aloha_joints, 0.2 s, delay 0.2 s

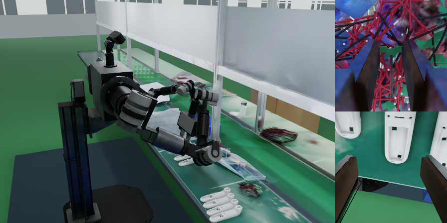R joints 153 -78 -124 -98 81 139 66, 321 -255 91, -24 8 -97, 14 -98 -12, 45. L joints -139 -109 151 -70 -18 101 -55, 602 53 55, 32 -1 -95, -17 -98 -5, 15. Camera -337 -1654 842, 35 87 -34, 93 -38 0
[-2.428, -1.908, 2.633, -1.229, -0.318, 1.762, -0.958, 0.21, 2.668, -1.364, -2.156, -1.712, 1.417, 2.433, 1.149, 0.61]

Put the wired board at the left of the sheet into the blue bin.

[-2.424, -1.905, 2.639, -1.239, -0.311, 1.763, -0.963, 0.39, 2.668, -1.364, -2.156, -1.712, 1.417, 2.433, 1.149, 0.60]
